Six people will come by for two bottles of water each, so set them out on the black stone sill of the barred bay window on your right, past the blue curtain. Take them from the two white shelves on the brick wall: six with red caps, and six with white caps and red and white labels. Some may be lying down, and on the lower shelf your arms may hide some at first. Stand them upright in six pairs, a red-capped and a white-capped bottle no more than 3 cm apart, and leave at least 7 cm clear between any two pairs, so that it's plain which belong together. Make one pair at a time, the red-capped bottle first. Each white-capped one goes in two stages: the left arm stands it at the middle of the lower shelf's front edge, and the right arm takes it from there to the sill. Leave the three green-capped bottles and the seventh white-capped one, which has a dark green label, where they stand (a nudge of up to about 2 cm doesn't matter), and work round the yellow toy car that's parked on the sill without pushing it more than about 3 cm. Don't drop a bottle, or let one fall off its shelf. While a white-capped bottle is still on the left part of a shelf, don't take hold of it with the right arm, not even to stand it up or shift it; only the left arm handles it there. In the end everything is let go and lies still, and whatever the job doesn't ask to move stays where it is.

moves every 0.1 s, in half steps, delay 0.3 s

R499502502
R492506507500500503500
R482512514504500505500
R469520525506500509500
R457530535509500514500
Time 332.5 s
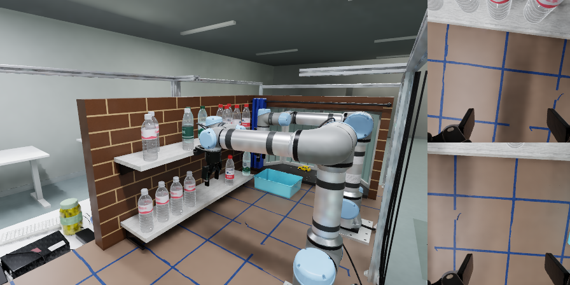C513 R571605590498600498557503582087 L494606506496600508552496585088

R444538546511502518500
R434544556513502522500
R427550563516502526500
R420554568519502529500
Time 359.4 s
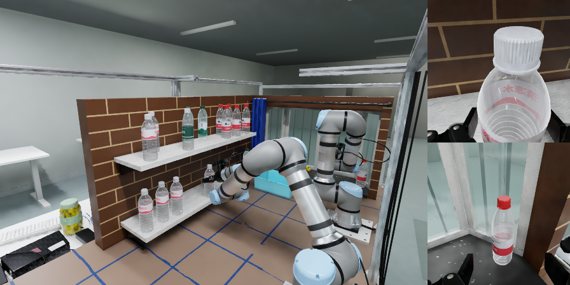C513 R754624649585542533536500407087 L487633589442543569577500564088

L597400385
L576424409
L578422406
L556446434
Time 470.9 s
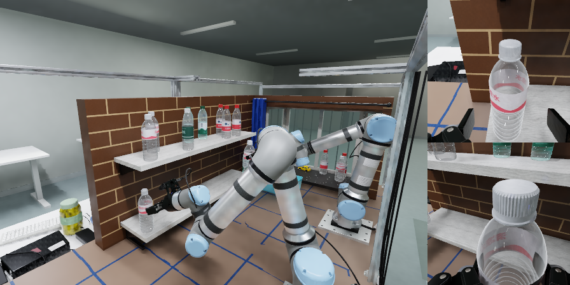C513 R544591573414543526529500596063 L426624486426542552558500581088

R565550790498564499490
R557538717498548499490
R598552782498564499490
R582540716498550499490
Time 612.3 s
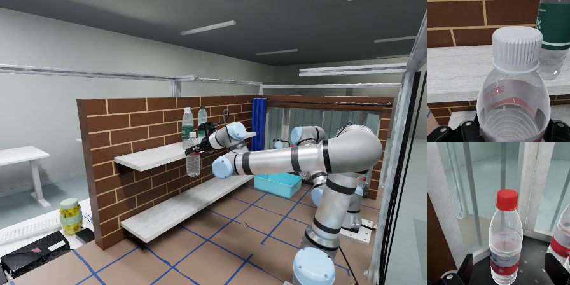C513 R645637760522542588597500475087 L470570516435543562569500572064

L652636522500510500490
L622604513500508500490
L582570506
L549542501
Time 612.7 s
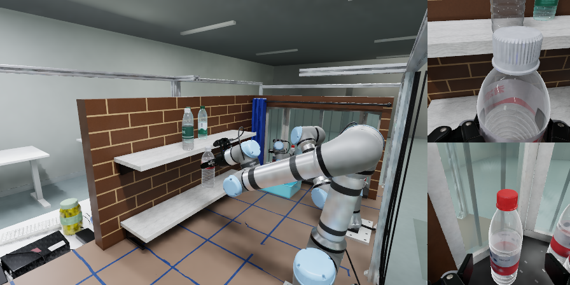C513 R645637760522542588597500475087 L491591523438543566573501568064

L526524499
L511512498
L506508499
L503506500
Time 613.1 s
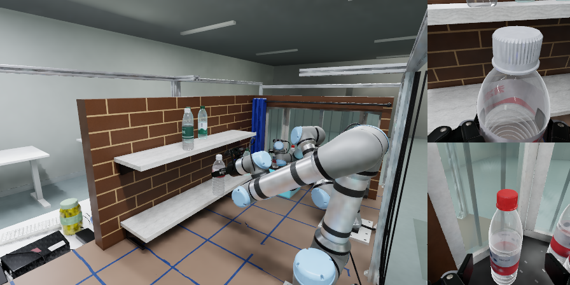C513 R645637760522542588597500475087 L500599524440543567575501566064

hold
hold
hold
hold
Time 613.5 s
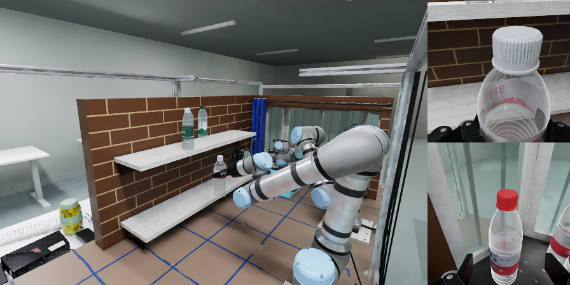C513 R645637760522542588597500475087 L501600524440543567575501566064

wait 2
L493498510
L480500537
L461504578
L443514629500502500490
L430532677
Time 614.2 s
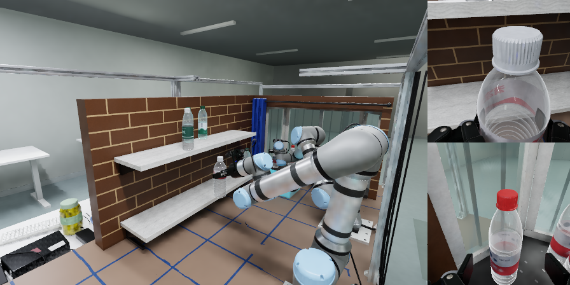C513 R645637760522542588597500475087 L501600524440543567575501567064

L425558718502504501490
L428588747
L448578697
L461600702502504501490
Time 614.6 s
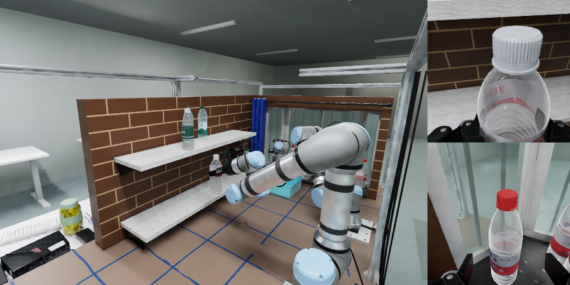C513 R645637760522542588597500475087 L494603540440544567575501566064

L475616697
L486630695
L495630680502504501490
L502608640
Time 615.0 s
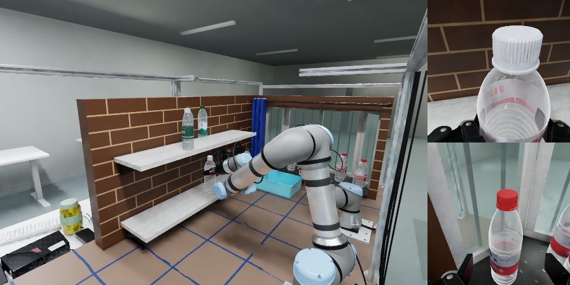C513 R645637760522542588597500475087 L487613566441543569576501565064

L504574592
L503544554
L502522528
L501510513
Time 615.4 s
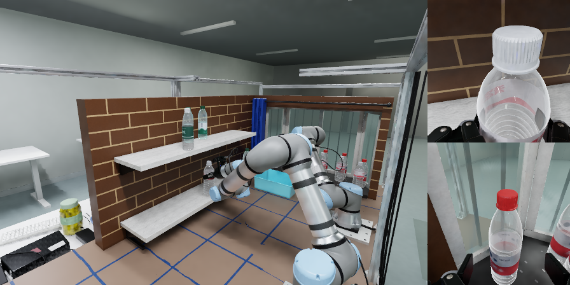C513 R645637760522542588597500475087 L486628586442543569577500564064

L500504507
hold
hold
hold
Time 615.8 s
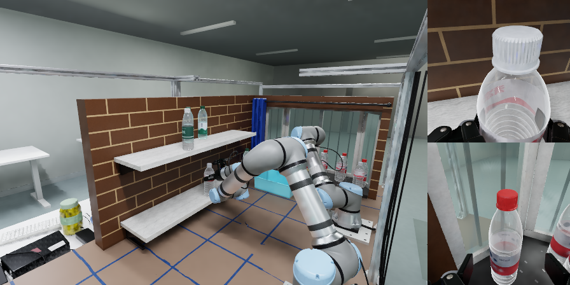C513 R645637760522542588597500475087 L486631590442542570577500564064

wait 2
L501502498
L501506498
L501510498
L501514498
L501512498
L501510498
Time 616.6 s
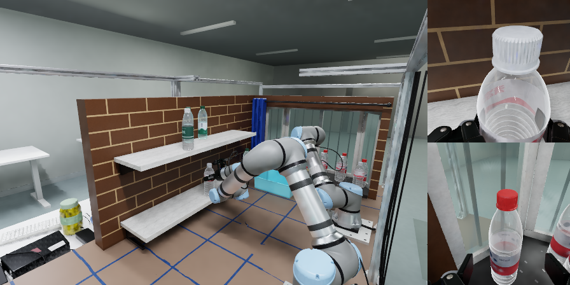C513 R645637760522542588597500475087 L486631590442542570577500564064

L501506498500500500524
L501504498500500500524
L501504498498500499524
L501504498498500499524
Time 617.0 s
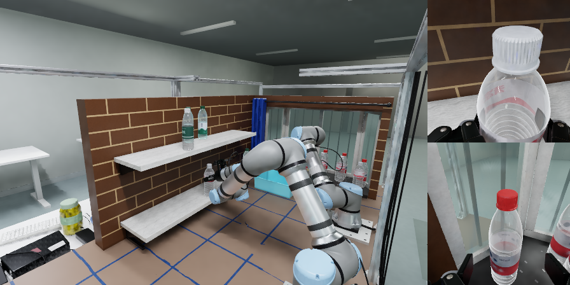C513 R645637760522542588597500475087 L486632590442542570577500564064

L525478469498500499522
L548452441498500499508
L571426413
L586408397
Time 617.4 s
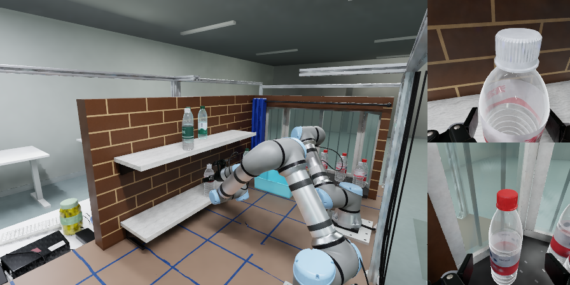C513 R645637760522542588597500475087 L487632590442542570577500564088

L570426415
L549448439
L529470464
L515484483
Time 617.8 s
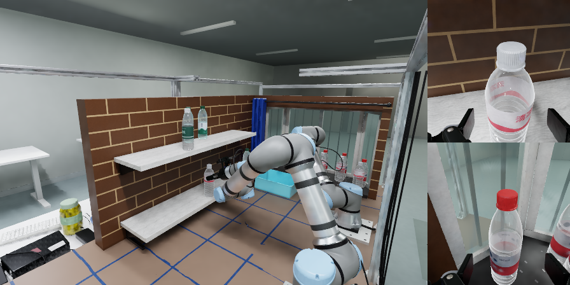C513 R645637760522542588597500475087 L494625581442543570577500564088

L506492492
L502496497
hold
hold
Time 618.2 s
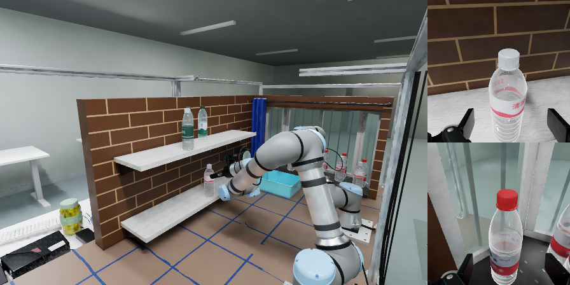C513 R645637760522542588597500475087 L499620575442543570577500564088

L498502503
L498502503
L498502503
L498502503
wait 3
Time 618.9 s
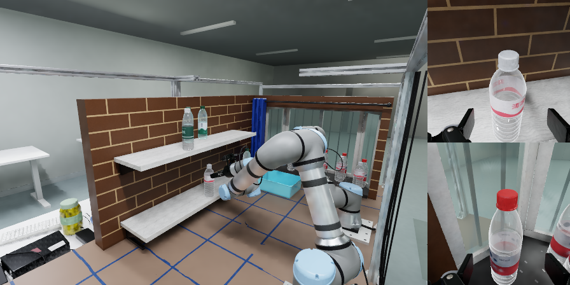C513 R645637760522542588597500475087 L499620575442543570577500564088

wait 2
L483492473
L442470400500494500500
L400448301500488500500
L410450315500490500500
L403442243500486500500
L435458301500490500500
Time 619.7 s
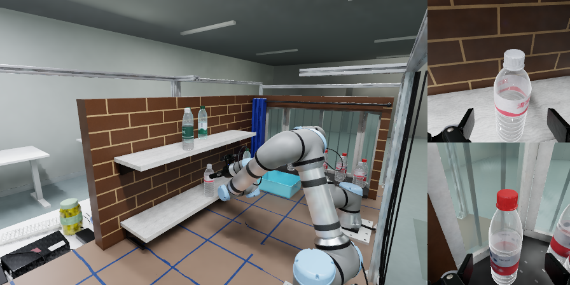C513 R645637760522542588597500475087 L494618569442543569576500565088

L445462257500486500500
L464472251502486501500
L478480300502488501500
L492488335502490501500
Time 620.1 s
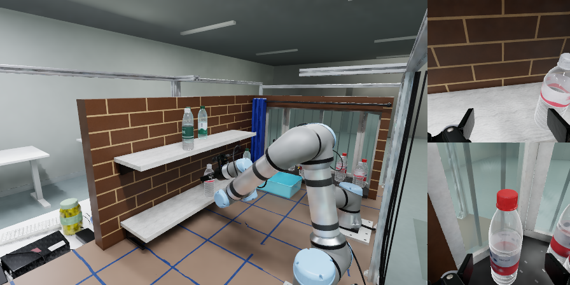C513 R645637760522542588597500475087 L483612542438543566573500569088

L500494396502494501500
L503496438
L503498465
L503498482
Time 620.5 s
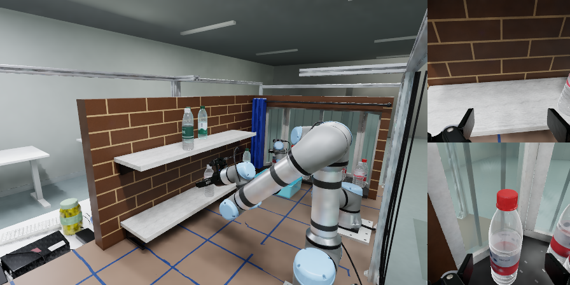C513 R645637760522542588597500475087 L480610518435543563569500572088

L501498491
L502498497
hold
hold
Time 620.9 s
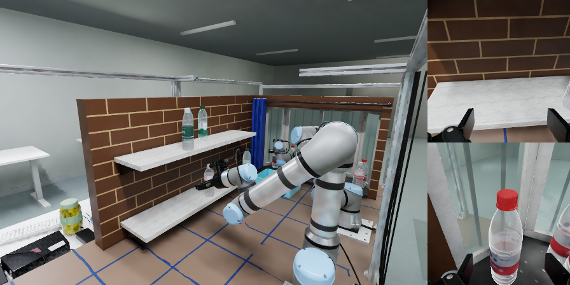C513 R645637760522542588597500475087 L480610514434542562569500573088

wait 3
R487490488500498500500
R451464452500490500500
R403428399497478500500
R352392333497464500500
R372406350497468500500
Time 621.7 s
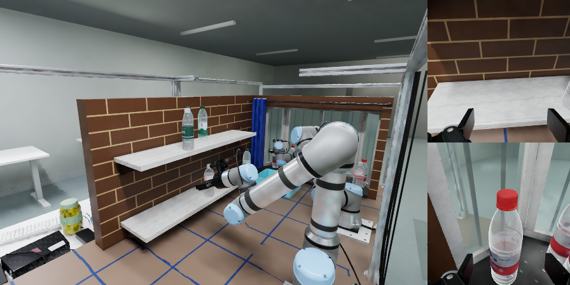C513 R644636759522543588597500476087 L481609513434542562569500573088

R352392300500460500500
R391422344500470500500
R375412295500462500500
R370410254500456500500
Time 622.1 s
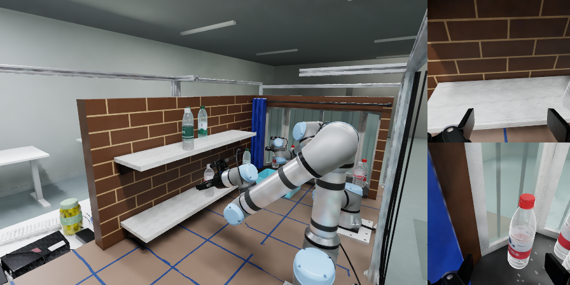C513 R629625742511544589599500488087 L481609514434542562569500573088

R395428294500464500500
R400434274500462500500
R417448285500464500500
R434460316500470500500
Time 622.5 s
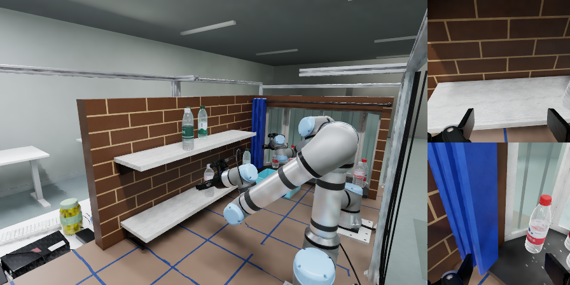C513 R614615717496544590600500504087 L481609514434542562569500573088

R456472367500478500500
R474484417500486500500
R486490455500492500500
R494494478
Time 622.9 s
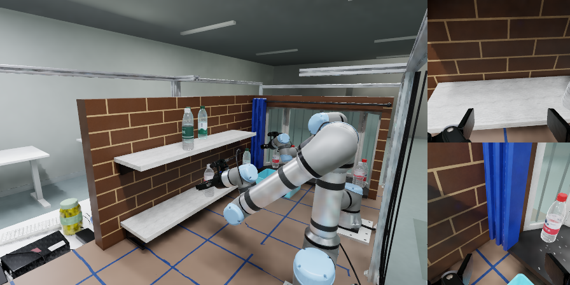C513 R605609694484544588598500518087 L481609514434542562569500573088

R495496489
R499498494
hold
hold
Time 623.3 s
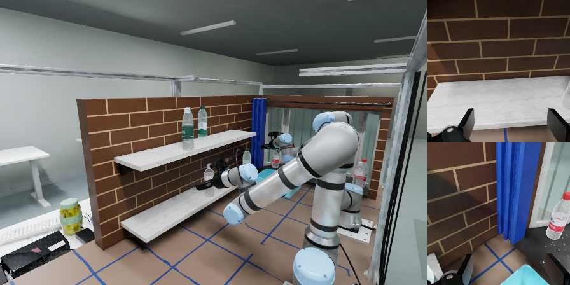C513 R603608688481544588598500521087 L481609514434542562569500573088

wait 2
R479502495500496500500
R421510469500482500500
R337520428500462500500
R244532370500438500500
R275528380500446500500
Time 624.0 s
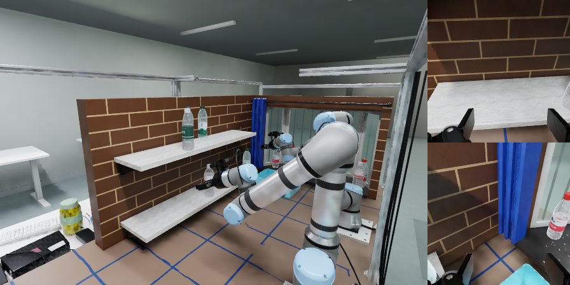C513 R602608687480544588597500522087 L481609514434542562569500573088

R219538322500430500500
R289530358500446500500
R238538289500430500500
R301530332500446500500
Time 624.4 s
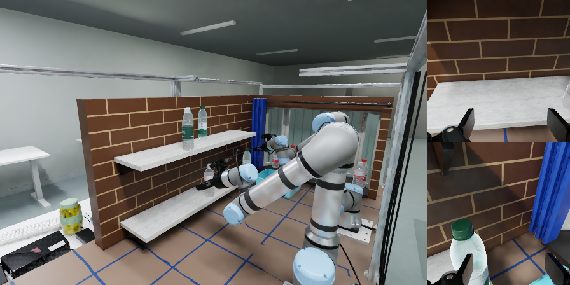C513 R575611674461544581590500543087 L481609514434542562569500573088

R256538255502428501500
R315530305502444501500
R284538233502430501500
R341530290502446501500
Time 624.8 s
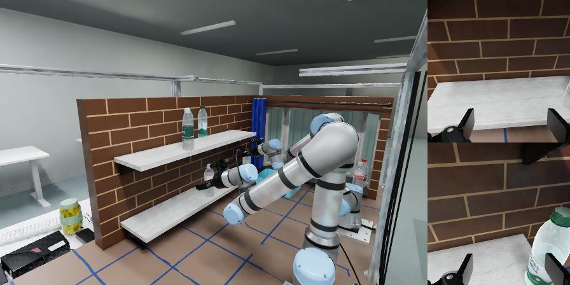C513 R547615652442544568576500565087 L481609514434542562569500573088

R324536230502434501500
R372528292500450500500
R369532253500444503500
R407524313499458502500
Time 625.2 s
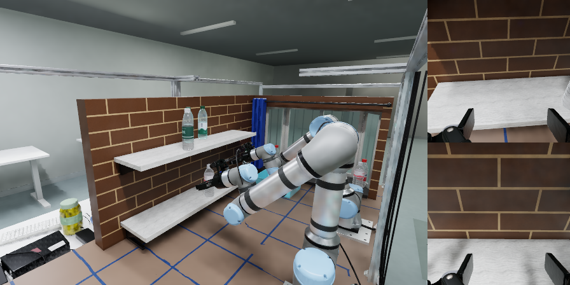C513 R524619624426543551557500582087 L481609514434542562569500573088

R412526302500456503500
R431522333502464501500
R451516377502474501500
R469510420500484500500
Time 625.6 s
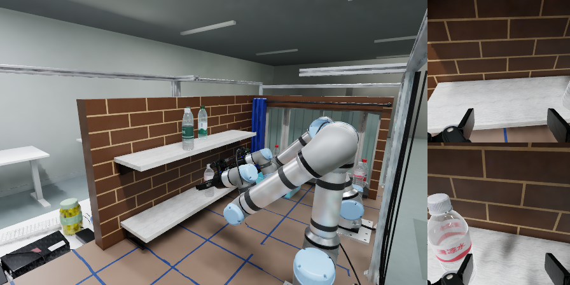C513 R509622597416543534538500593087 L481609514434542562569500573088

R483506455500490500500
R491504479
R494504491
R496504495
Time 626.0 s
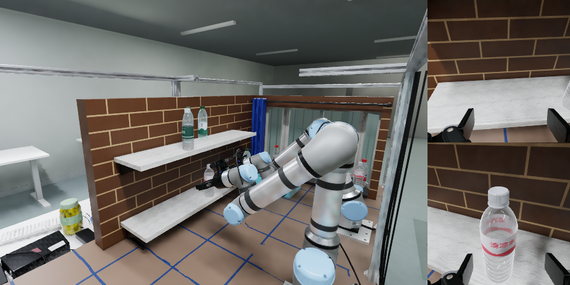C513 R504624583413542525528500596087 L481609514434542562569500573088

R498502499
hold
hold
hold
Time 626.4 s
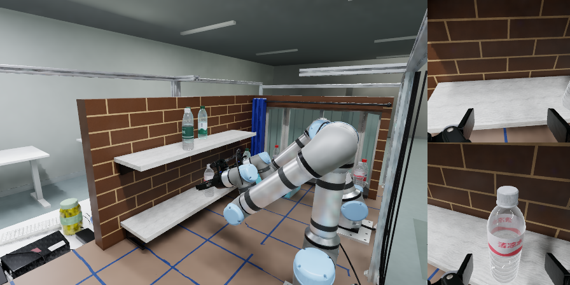C513 R503625582413542524526500596087 L481609514434542562569500573088

R476508509
R422532525
R373556538
R360566539
R389554530
R426538520
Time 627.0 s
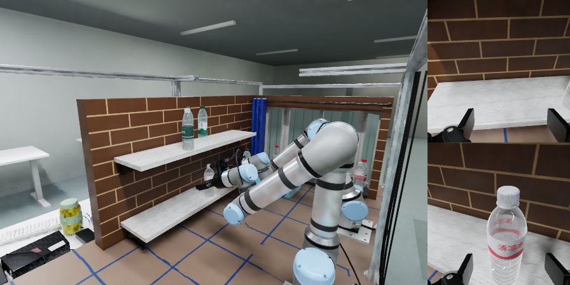C513 R498626583413542524526500596087 L481609514434542562569500573088

R460522510
R481512506
R492506501
R497502500
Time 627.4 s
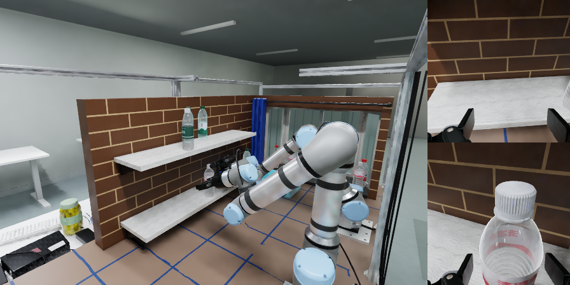C513 R485633587413542524526500596087 L481609514434542562569500573088

hold
hold
hold
R500500500500500500460
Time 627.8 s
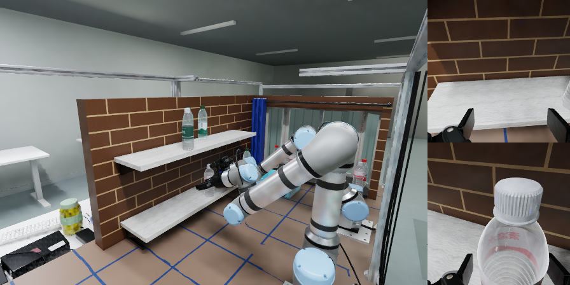C513 R484633587413542524526500596087 L481609514434542562569500573088

R500500500500500500460
R500500500500500500460
hold
R500500500500500500460
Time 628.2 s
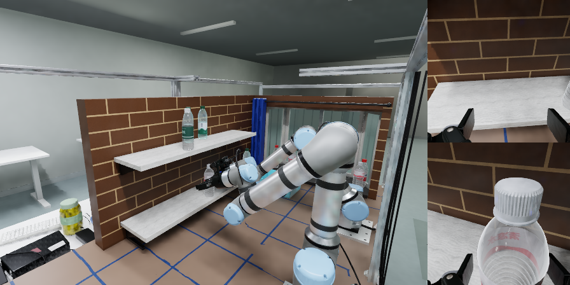C513 R484633587413542524527500596087 L481609514434542562569500573088

R500500500500500500460
R507482498500500500460
R512464497500500500460
R545442486500500500460
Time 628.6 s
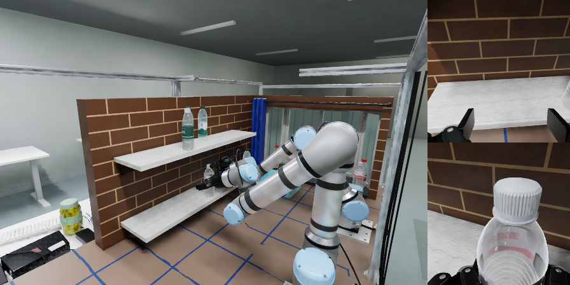C513 R484633587413542524527500596064 L481609514434542562569500573088

R575420478
R606410471
R622406468
R634404466
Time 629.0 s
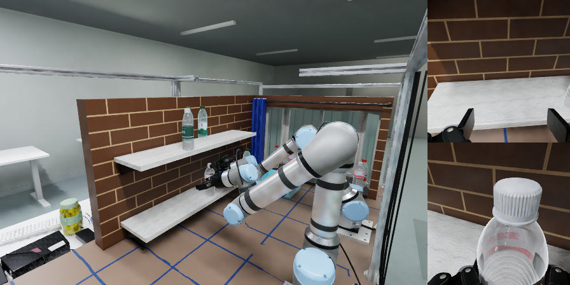C513 R487630586413543524527500596063 L481609514434542562569500573088

R638404464
R607426472
R573448482
R543470489
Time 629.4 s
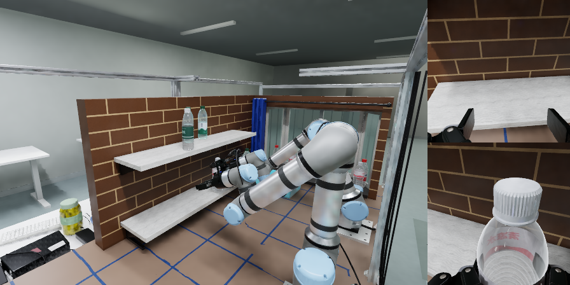C513 R502619582413543524527500596063 L481609514434542562569500573088

R521482495
R510490500
R504492501
R502494501
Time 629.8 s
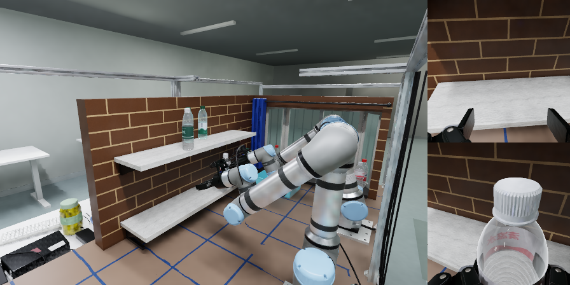C513 R510613580413543524527500596063 L481609514434542562569500573088

hold
hold
hold
hold
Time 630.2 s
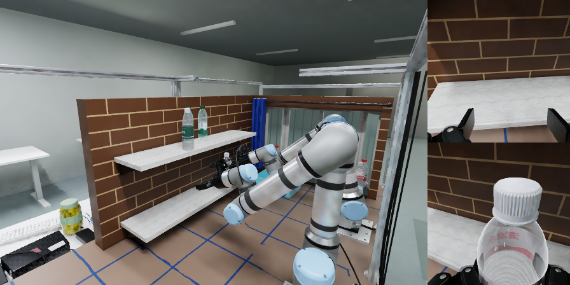C513 R511612579413542524527500596063 L481609514434542562569500573088

hold
R509500521500506500490
R537498582500520500490
R584496666498540499490
R651494754498562499490
R636494724498554499490
R695492772498570499490
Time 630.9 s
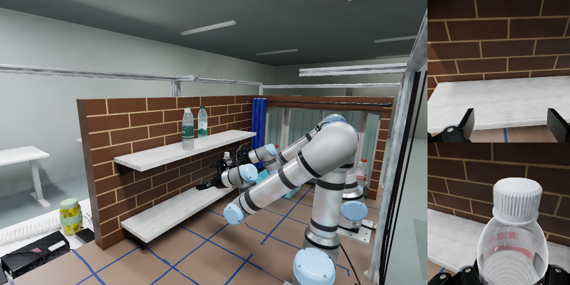C513 R513612585414542528531500595063 L481609514434542562569500573088

R654494699498554499490
R719494742498572499490
R675496680498556499490
R744496715498572499490
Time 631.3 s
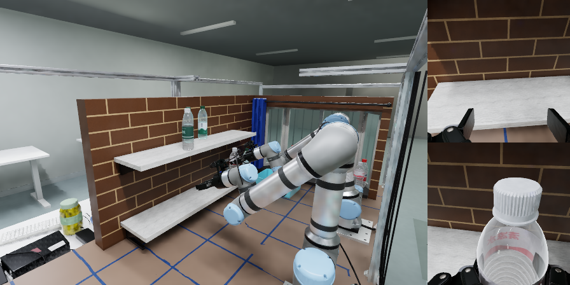C513 R532611616424543549554500584063 L481609514434542562569500573088

R692498660498556499490
R754496681498570499490
R699498631500554500490
R749498640500566500490
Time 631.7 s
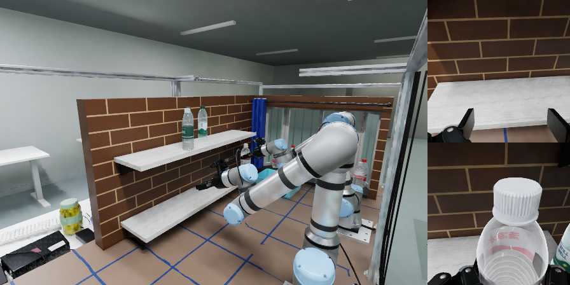C513 R556610640440544567575500567063 L481609514434542562569500573088

R690500599500550500490
R723498598500558500490
R721500585500556500490
R694500567500548500490
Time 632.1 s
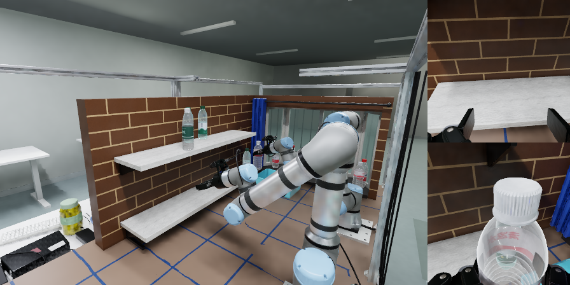C513 R583610658459544580589500546063 L481609514434542562569500573088

R641502544500536500490
R588502525500522500490
R548502513500512500490
R524502505
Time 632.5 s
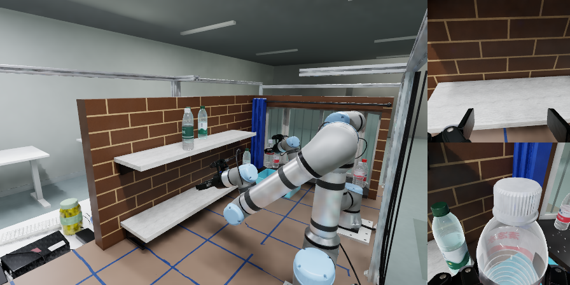C513 R604609667475544586596500528063 L481609514434542562569500573088

R512502501
R506500499
hold
hold
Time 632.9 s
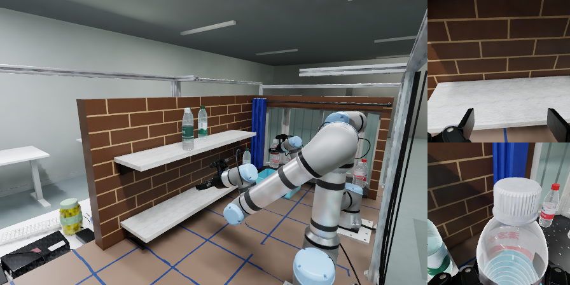C513 R612609669481544588598500521063 L481609514434542562569500573088

hold
hold
R499502514
R502504551500506500490
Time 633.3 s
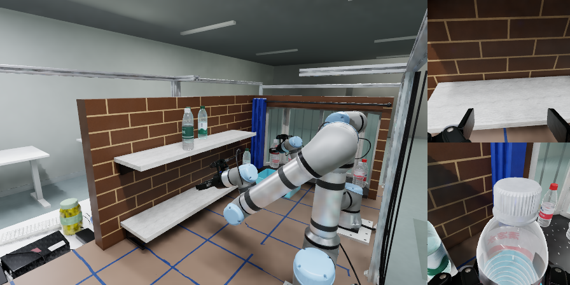C513 R613609669481544588598500521063 L481609514434542562569500573088

R509508610500514500490
R518518679500524500490
R533536742500532500490
R532534704500526500490
R547558737500532500490
R565584760501536498490
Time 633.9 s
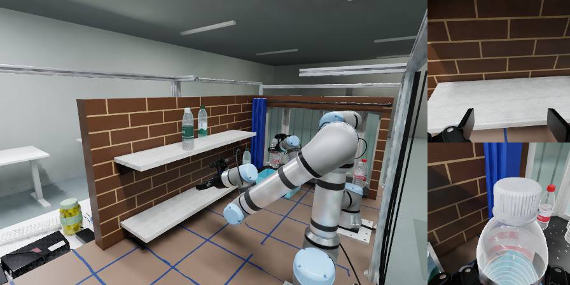C513 R614610684487544589599500514063 L481609514434542562569500573088

R556574712501530498490
R575600733501534498490
R590624737501536498490
R575604689500528500490
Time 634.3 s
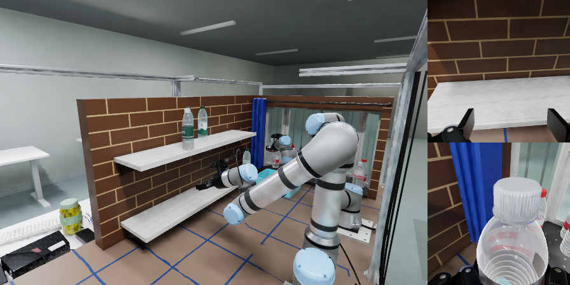C513 R620617713499544590600500501063 L481609514434542562569500573088

R590622689502530501490
R591628673502528501490
R592628656503528500490
R578608624503522500490
